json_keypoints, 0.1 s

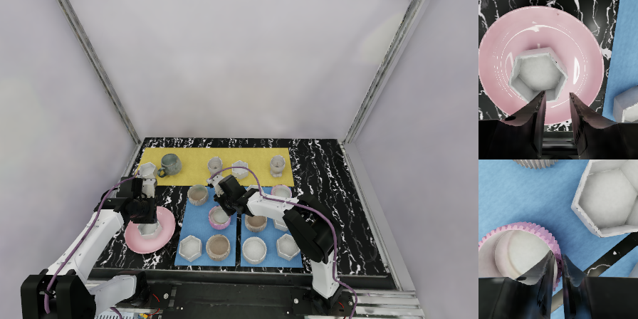R 322 38 51, 41 50 -76, 77 -64 0, 7. L 239 311 106, 45 0 -89, 1 -100 0, 24. Camera -121 -54 885, 65 4 -76, 4 -100 -2
{"right": {"points": [272.3, -21.5, 142.4, 311.6, 46.8, 51.0, 332.6, 29.5, 51.1]}, "left": {"points": [185.0, 310.1, 213.1, 239.7, 288.7, 106.2, 239.1, 332.6, 106.1]}}

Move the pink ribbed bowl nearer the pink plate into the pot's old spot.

{"right": {"points": [267.5, -26.2, 131.3, 299.2, 44.8, 37.5, 331.9, 17.9, 37.7]}, "left": {"points": [185.0, 310.0, 213.2, 239.7, 288.8, 106.3, 239.1, 332.4, 106.2]}}
